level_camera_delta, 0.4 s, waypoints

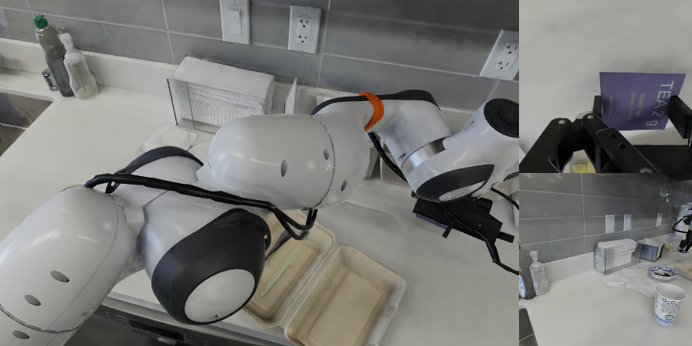R 382 686 483, 12 97 21, -86 0 50, 66. Camera 735, 0 76 65, 100 0 0

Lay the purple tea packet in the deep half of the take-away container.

R490476493498497501460
